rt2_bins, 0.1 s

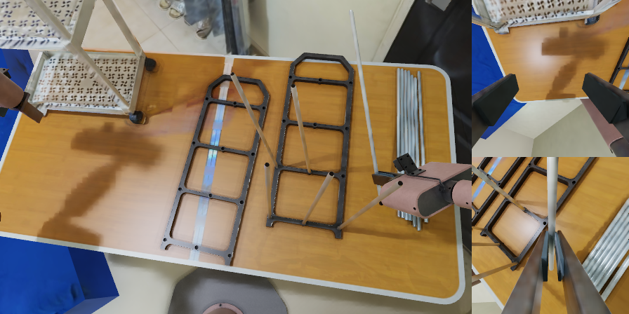R 480 -346 100, 30 47 -83, 60 -77 -22, 7. L 450 407 233, 0 0 -100, -1 -100 0, 78. Camera 241 -158 797, 31 17 -93, 20 -97 -10

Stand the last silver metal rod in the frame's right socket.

0 132 137 130 140 112 142 255 128 128 128 128 128 128 0
